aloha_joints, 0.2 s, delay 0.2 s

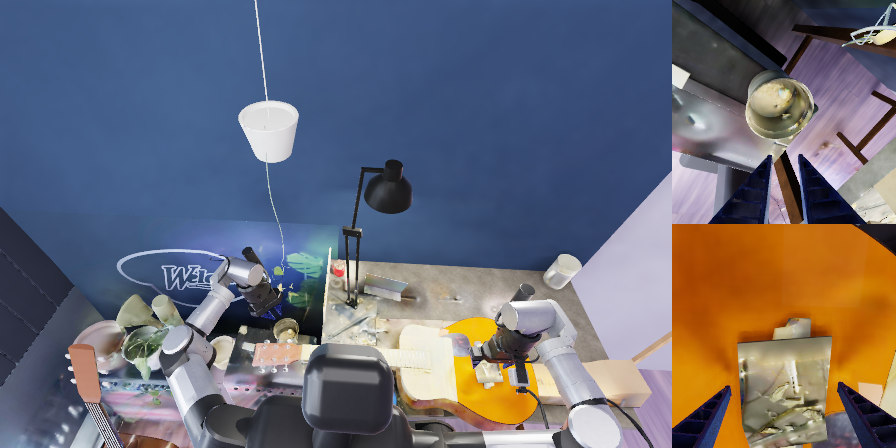R joints 38 -108 -46 -99 -110 90 96, 271 -463 139, -14 2 -99, -6 100 2, 90. L joints -63 54 -38 -70 85 90 30, 458 218 21, 2 -27 -96, 58 -78 23, 24. Camera -128 0 1157, 68 2 -73, 5 -100 3
[-1.097, 0.942, -0.660, -1.214, 1.483, 1.571, 0.520, 0.23, 0.659, -1.879, -0.810, -1.724, -1.913, 1.565, 1.669, 0.87]

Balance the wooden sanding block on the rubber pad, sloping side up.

[-1.097, 0.942, -0.660, -1.214, 1.483, 1.571, 0.520, 0.22, 0.575, -1.873, -0.915, -1.601, -1.862, 1.742, 1.621, 0.88]
